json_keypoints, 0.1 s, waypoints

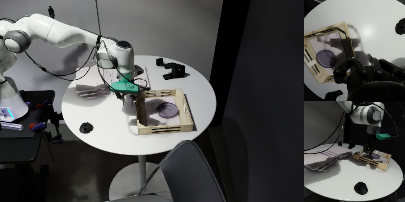R 707 -150 96, 0 -2 -100, -99 15 -1, 44. Camera 828 -1202 1006, 0 76 -65, 100 0 0
{"arm": {"points": [706.4, -147.1, 216.1, 738.2, -154.6, 96.3, 675.2, -145.2, 95.9]}}

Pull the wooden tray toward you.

{"arm": {"points": [730.4, -143.1, 219.8, 762.5, -144.2, 99.7, 697.5, -143.4, 99.9]}}
